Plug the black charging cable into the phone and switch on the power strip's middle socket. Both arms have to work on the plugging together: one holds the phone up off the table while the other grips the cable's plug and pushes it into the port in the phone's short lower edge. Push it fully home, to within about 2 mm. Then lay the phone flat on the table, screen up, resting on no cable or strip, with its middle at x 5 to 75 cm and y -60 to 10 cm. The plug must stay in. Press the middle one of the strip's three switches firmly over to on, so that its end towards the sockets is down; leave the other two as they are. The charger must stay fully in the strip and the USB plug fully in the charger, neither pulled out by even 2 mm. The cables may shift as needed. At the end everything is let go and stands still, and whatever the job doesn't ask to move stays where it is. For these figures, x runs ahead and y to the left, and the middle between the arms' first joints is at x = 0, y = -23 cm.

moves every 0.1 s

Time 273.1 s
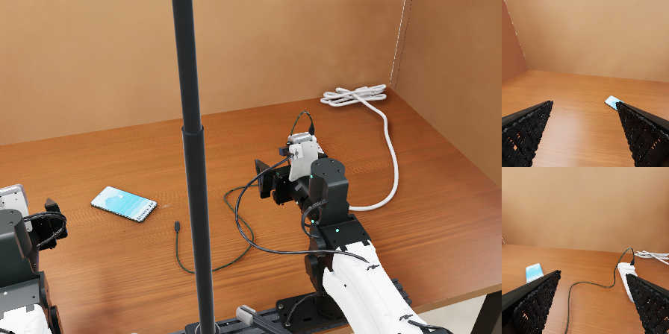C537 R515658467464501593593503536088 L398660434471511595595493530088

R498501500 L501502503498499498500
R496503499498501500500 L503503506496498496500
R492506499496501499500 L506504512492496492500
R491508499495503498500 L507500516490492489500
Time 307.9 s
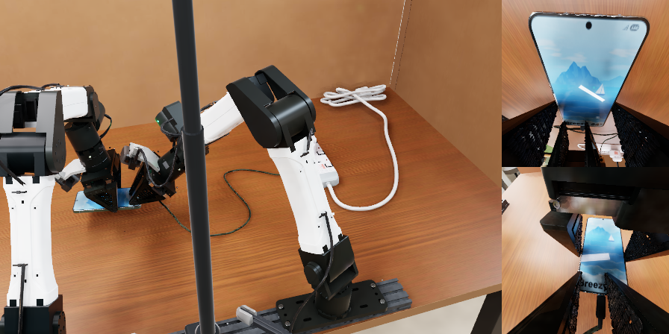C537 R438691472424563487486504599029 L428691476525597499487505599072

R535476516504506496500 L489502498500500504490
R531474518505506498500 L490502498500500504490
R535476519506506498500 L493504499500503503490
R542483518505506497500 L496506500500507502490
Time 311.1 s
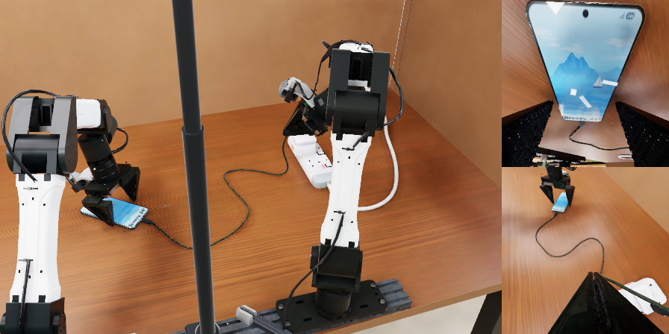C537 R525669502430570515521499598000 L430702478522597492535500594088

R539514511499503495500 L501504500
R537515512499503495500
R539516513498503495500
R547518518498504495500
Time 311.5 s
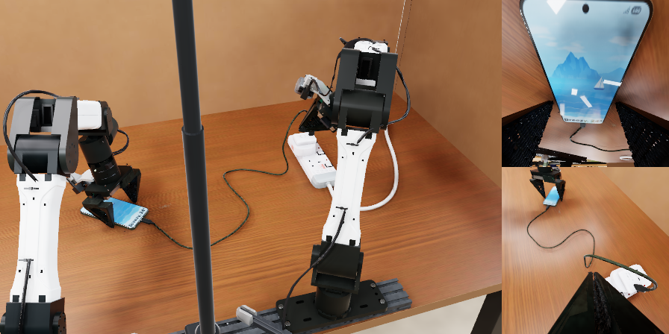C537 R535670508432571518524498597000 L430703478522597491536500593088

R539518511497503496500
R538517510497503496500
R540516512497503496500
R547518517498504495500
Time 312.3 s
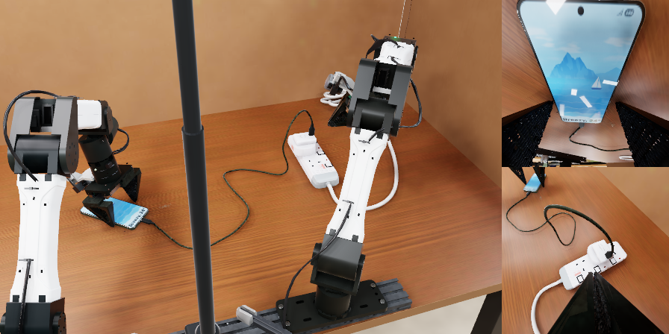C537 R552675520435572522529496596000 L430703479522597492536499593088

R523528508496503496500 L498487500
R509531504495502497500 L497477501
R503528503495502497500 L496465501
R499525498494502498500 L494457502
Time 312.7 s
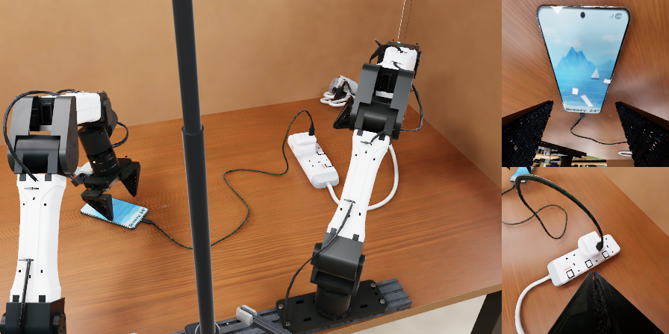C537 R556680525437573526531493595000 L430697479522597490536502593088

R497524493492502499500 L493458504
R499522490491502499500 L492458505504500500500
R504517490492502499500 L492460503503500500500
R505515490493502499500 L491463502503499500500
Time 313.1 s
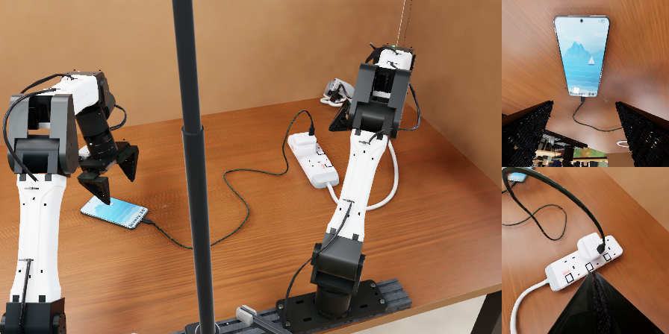C537 R554682525436573525531494595000 L430686480522597489538501593088

R506515491493502499500 L491468503503499500500
R506515490493502499500 L490473501502498500500
R506515491493502499500 L490478501
R506513492494502499500 L490484500
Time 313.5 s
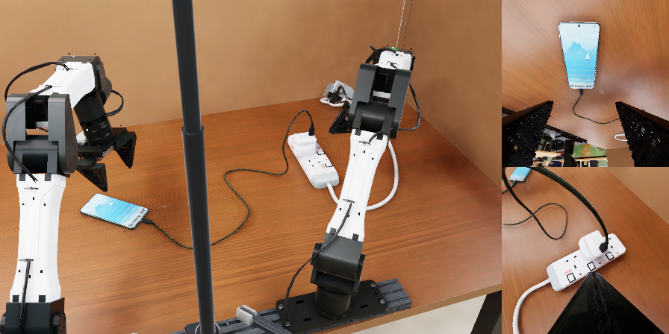C537 R554683524437574524531496595000 L430679481522597491538499593088

R505510495496501499500 L490487499
R503508497 L490489498
R502505498 L490490498
R502503498 L491491498
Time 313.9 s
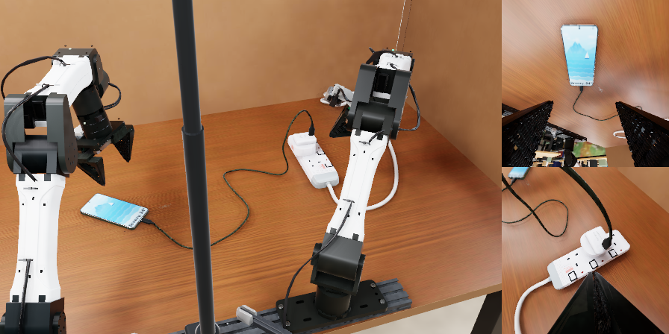C537 R554685523438575522531499595000 L429675481522597493538498593088

L491494498
L491497498
L491499497
L492500497
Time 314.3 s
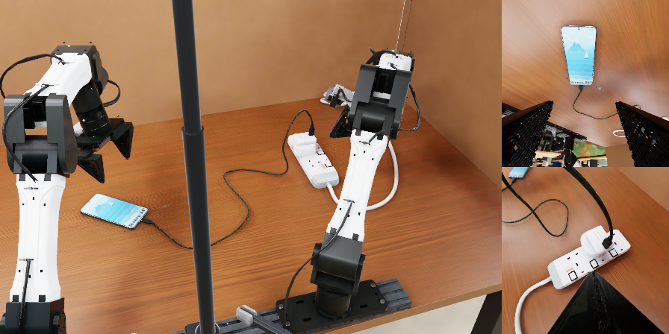C537 R555685523438575521531499595000 L429673482522597493538498593088

L492500497
L492500497
L493500498
L496500499
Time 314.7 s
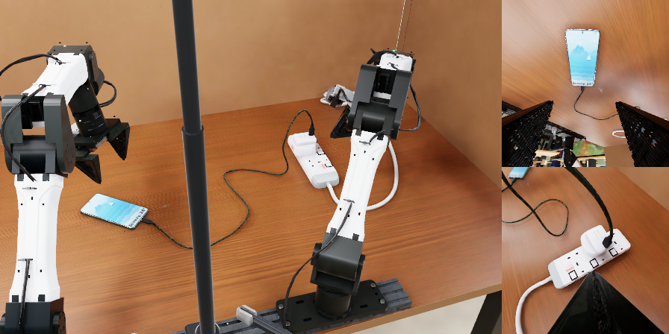C537 R555685523438575521532499595000 L427673481523597492536499593088

hold
hold
hold
R495503502
R490506504500501500500
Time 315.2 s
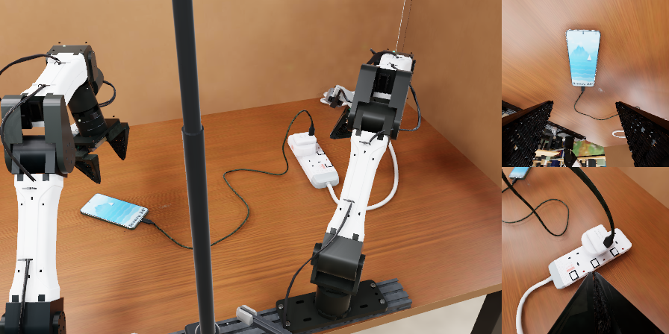C537 R555686523437575521532500595000 L427673481523597492536499593088

R484511506
R482510507500502500500
R478506507
R481503506
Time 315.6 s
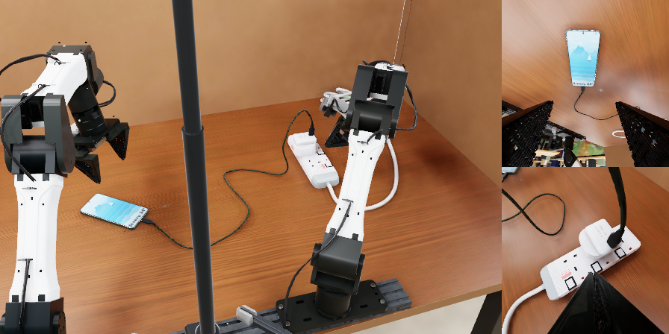C537 R551693524438575521533502594000 L427673481523597492536499593088

R486500505
R490498505
R491497505503501499500
R490496505503500499500
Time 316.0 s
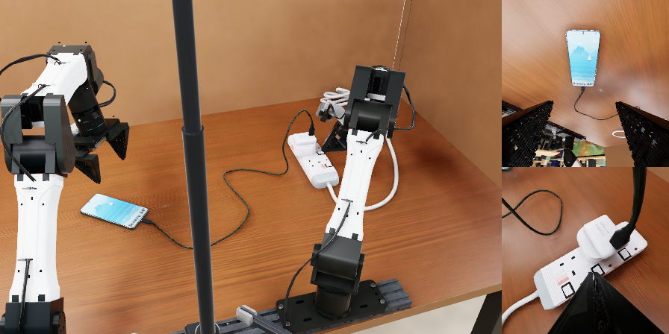C537 R550697524438575521535503594000 L427673481522597492536499593088

R490495504
R491493506504499499500
R491493506504499499500
R492492505503499499500
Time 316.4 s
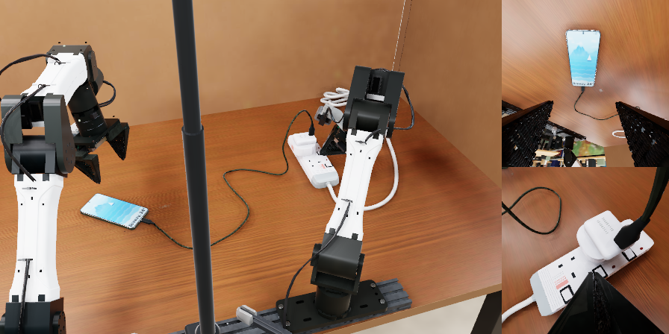C537 R550699524438575521535503594000 L427673481522597492536499593088

R492489505503499499500
R493489505503499499500
R493489505503499499500
R493489505503499499500
R494489505503499499500
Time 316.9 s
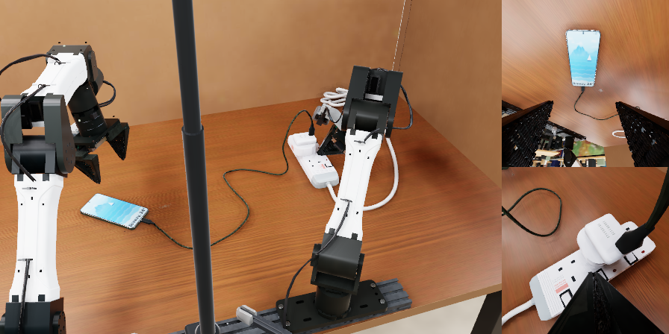C537 R548699524438575521534503594000 L427673481522597492536499593088

R497489504503500499500
R500489504503500499500
R501490503503500499500
R501491503
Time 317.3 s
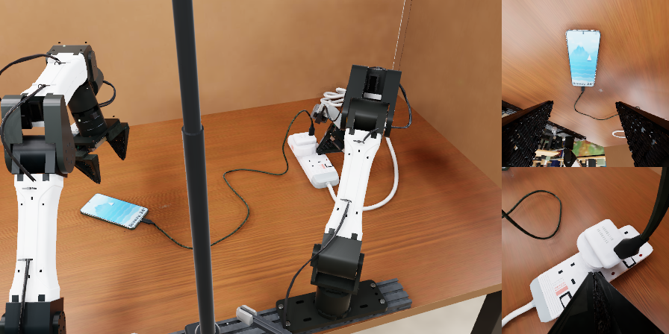C537 R547698525438575522534501594000 L427673481522597492536499593088

R501494502
R500497501
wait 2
R500502501
R501505502
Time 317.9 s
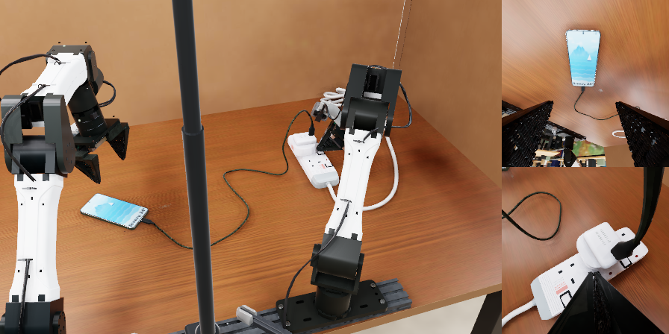C537 R548697525438575523534500594000 L427673481522597492536499593088

R500508502
R500511501
R500511499
R499514497
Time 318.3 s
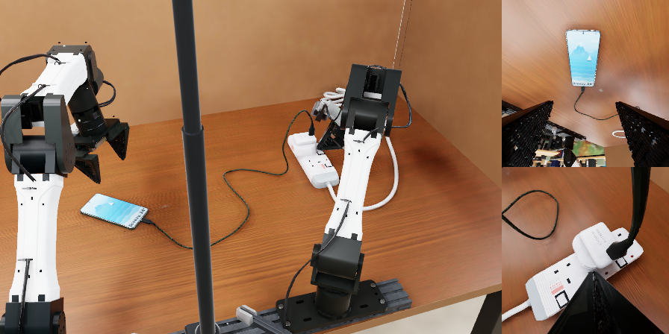C537 R548697526439575524534497594000 L427673481522597492536499593088

R499517497
R498518496497500501500
R498518494496500502500
R498517493495500502500
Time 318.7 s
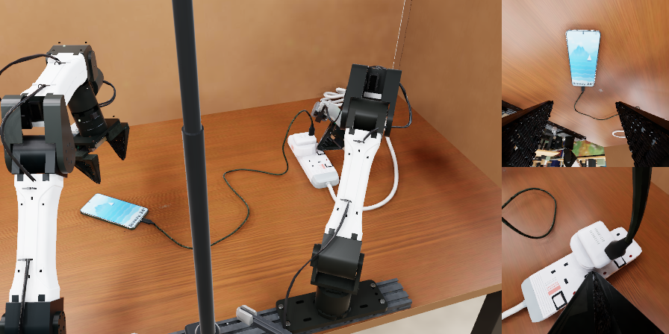C537 R548697527439575526534496594000 L427673481522597492536499593088

R498515494496500502500
R498515494496500502500
R498515494496500502500
R498513495496500501500
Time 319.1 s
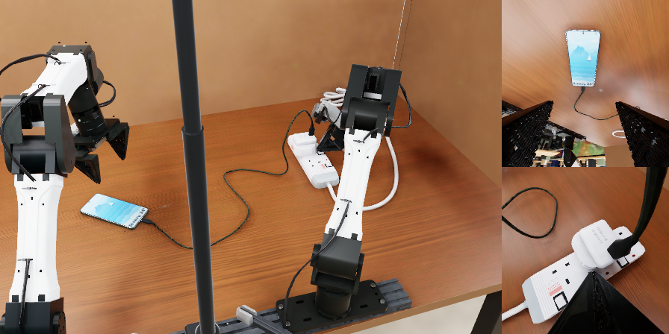C537 R548698526439575525534497594000 L427673481522597492536499593088

R498512497497500501500
R499511497497500501500
R499510497
R499507498
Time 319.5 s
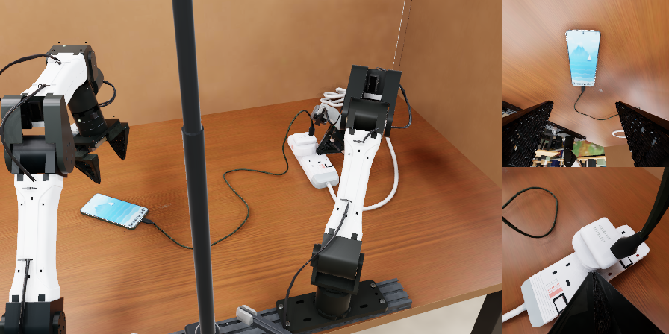C537 R548699526438575524534498594000 L427673481522597492536499593088

R500506498
R500506498
R501506498
R501506498
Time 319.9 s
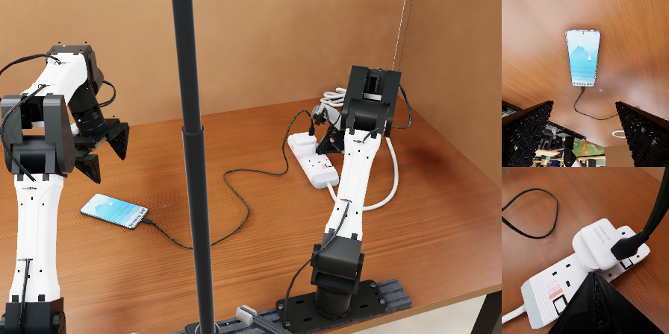C537 R547699526437574524534499594000 L427673481522597492536499593088

R501506498
R501506498
R501506498
R501506498
R501505498
R501505498
R501505498
R501505498
R501504498
R501504499
R501505498
R501504499
R501505498
R501504499
R501499498
R501494499
R507480498
R512467497
R528456499504500498500
R540445503510500499500
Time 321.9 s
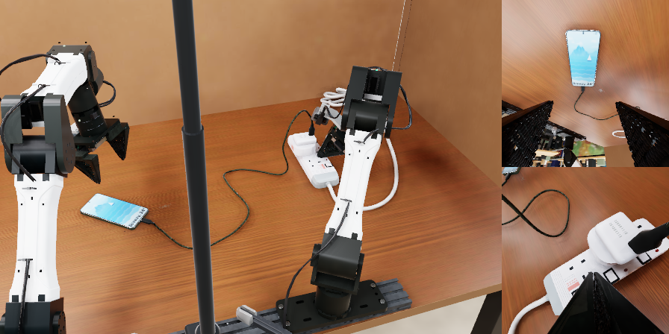C537 R549697520438577514534511593000 L427673481522597492536499593088

R543446507514500499500
R538453509515500499500
R520464510513498500500
R509470511512498500500
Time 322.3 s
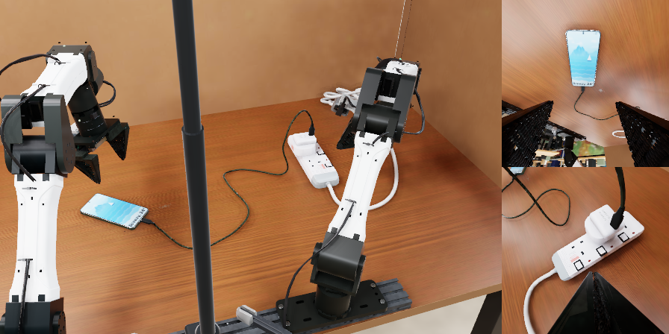C537 R559691519439577516535508593000 L427673481522597492536499593088

R505472511512499501500
R504470511511500501500
R504470511511500501500
R504470511511500501500
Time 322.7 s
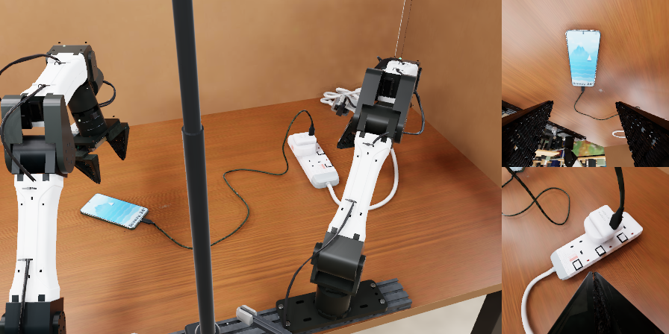C537 R559691520439577517533506594000 L427673481522597492536499593088

R503472509510500501500
R502477506508501501500
R502480504506501501500
R501482503505501500500
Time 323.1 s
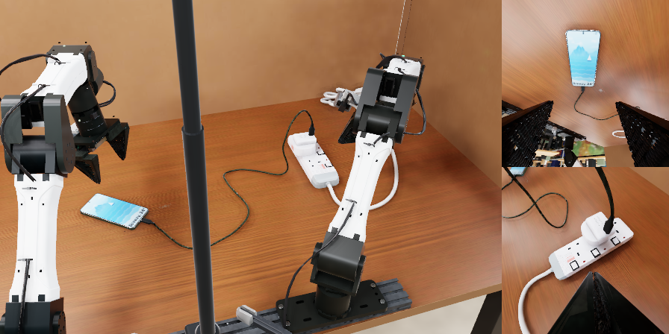C537 R560688521438575521534502594000 L427673481522597492536499593088

R501485503504500499500
R500490502
R500496500
hold
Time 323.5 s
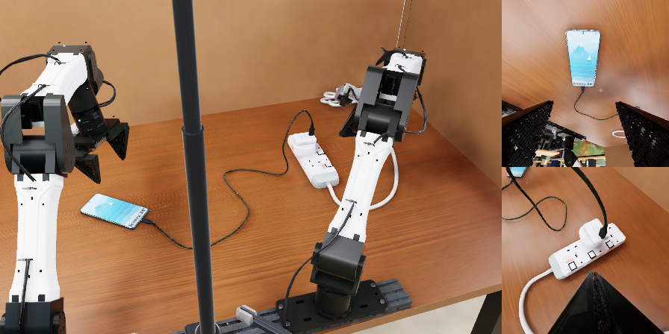C537 R560684522438575524534498594000 L427673481522597492536499593088

R500502499
R499502499
R500502499
R500502499
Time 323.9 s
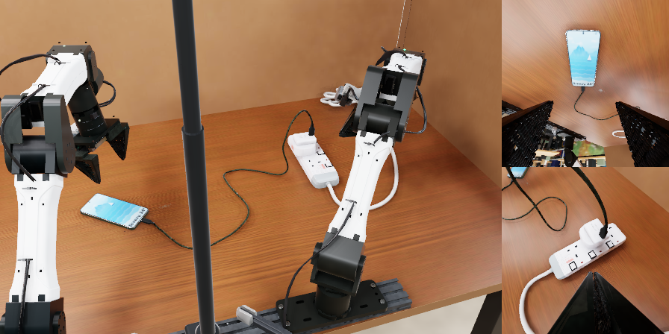C537 R560684522438575523534499594000 L427673481522597492536499593088

R500502499
hold
hold
R500502499
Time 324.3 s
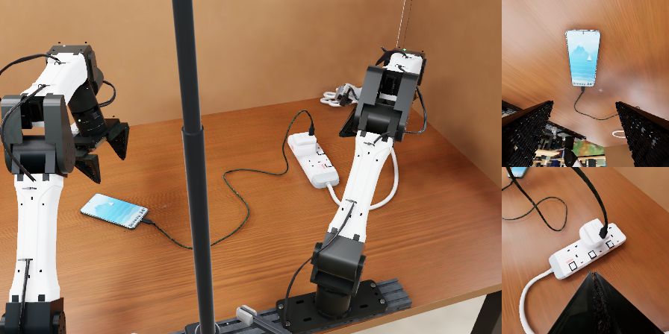C537 R560684522438575523534499594000 L427673481522597492536499593088

hold
hold
hold
hold
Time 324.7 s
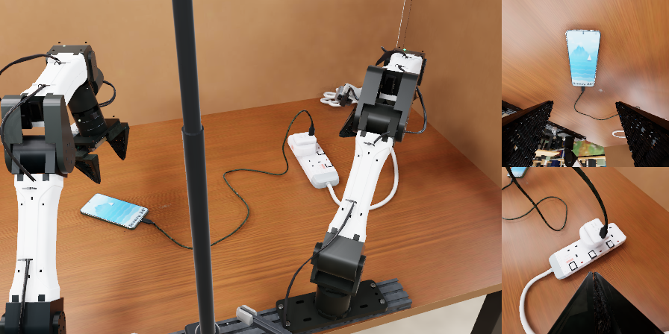C537 R560684522438575523534499594000 L427673481522597492536499593088

done
